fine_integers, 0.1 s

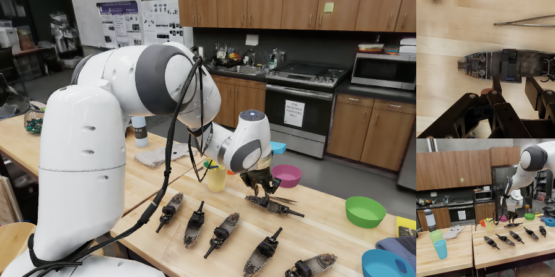R 632 -33 78, 29 -1 -96, 0 -100 0, 35. Camera -125 -305 676, 76 48 -43, 52 -85 -4
63157,-3330,7807,31026,-63,4586,3455

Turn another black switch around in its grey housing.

63896,-3436,7080,31035,-60,4898,3412
